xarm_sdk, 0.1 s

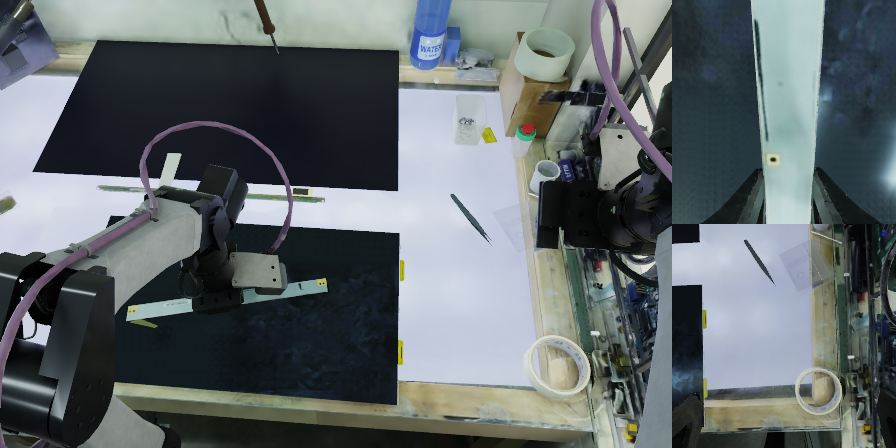R 271 -266 303, 48 0 -88, -1 -100 -1, 90. L 261 181 57, 5 1 -100, -97 -25 -5, 22. Camera -79 -16 804, 55 4 -84, 8 -100 0
right.set_servo_cartesian([270.7, -266.0, 302.8, -179.5, -28.4, -0.6])
right.set_gripper_position(850)
left.set_servo_cartesian([261.1, 180.6, 57.3, -177.4, -0.3, -75.7])
left.set_gripper_position(205)

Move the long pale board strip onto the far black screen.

left.set_servo_cartesian([313.2, 179.9, 64.3, -173.2, -0.6, -77.8])
left.set_gripper_position(76)
